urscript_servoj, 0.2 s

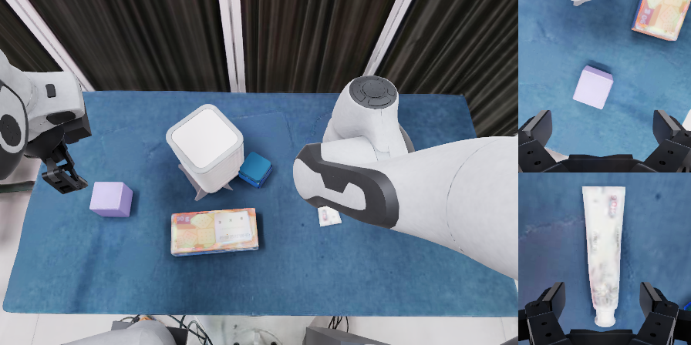R joints 13 3 3 -147 -1 150 136, 432 -126 108, 0 0 -100, -26 97 0, 64. L joints 21 -37 -2 -152 -2 115 38, 328 354 302, 0 0 -100, -90 -44 0, 85. Camera 123 14 864, 36 3 -93, 10 -100 0
servoj([0.2292, 0.0473, 0.0541, -2.5673, -0.0095, 2.6137, 2.3790]) # right
rq_move(62) # right
servoj([0.3595, -0.6541, -0.0431, -2.6582, -0.0322, 2.0048, 0.6694]) # left
rq_move(0) # left

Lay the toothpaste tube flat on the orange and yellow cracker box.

servoj([0.2301, 0.1727, 0.0522, -2.5589, -0.0269, 2.7289, 2.3848]) # right
